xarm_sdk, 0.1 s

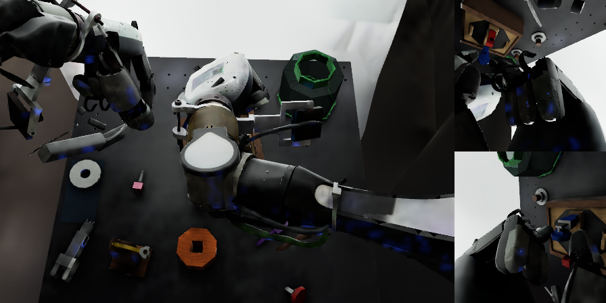R 517 -35 98, 10 20 -98, -99 -3 -10, 25, tips 40 96 66, 43 44 72, 23 74 2, 36 73 -13, 47 71 -29. L 500 87 173, -35 -71 -61, 84 6 -55, 24, tips 34 -96 76, 32 -45 78, 25 -73 17, 41 -70 5, 56 -67 -8. Camera 165 -14 701, 46 -1 -89, -2 -100 0
right.set_servo_cartesian([517.3, -34.9, 98.2, -173.9, 11.1, -86.9])
right.set_gripper_position(218)
right.move_thumb(40.3, 95.6, 66.0)
right.move_index(42.5, 44.1, 71.6)
right.move_middle(22.8, 74.1, 1.9)
right.move_ring(35.9, 73.0, -13.0)
right.move_little(47.2, 70.9, -29.0)
left.set_servo_cartesian([500.4, 87.0, 172.8, -138.3, 34.9, 121.2])
left.set_gripper_position(214)
left.move_thumb(34.2, -96.4, 76.2)
left.move_index(32.2, -44.6, 78.0)
left.move_middle(25.5, -73.2, 16.8)
left.move_ring(40.7, -69.8, 4.8)
left.move_little(56.4, -66.7, -7.6)

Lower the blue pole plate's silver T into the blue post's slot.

right.set_servo_cartesian([515.4, -32.1, 97.6, -174.1, 11.4, -86.7])
right.set_gripper_position(0)
right.move_thumb(40.3, 95.7, 66.0)
right.move_index(42.5, 43.3, 71.9)
left.set_servo_cartesian([500.4, 87.1, 172.7, -138.4, 34.9, 121.2])
left.set_gripper_position(242)
left.move_thumb(34.0, -95.9, 76.2)
left.move_index(32.2, -45.4, 77.7)
